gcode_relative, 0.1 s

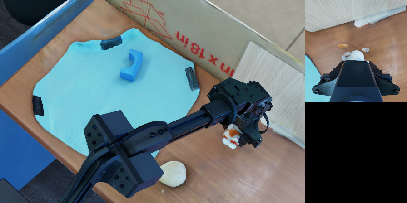R 392 -102 48, 0 1 -100, -23 -97 -1, 37. Camera 50 -192 847, 32 28 -90, 66 -75 0

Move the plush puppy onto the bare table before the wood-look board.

G91 G1 X1.0 Y-0.2 Z-3.0 A0.0 B0.0 C0.0 S0.0
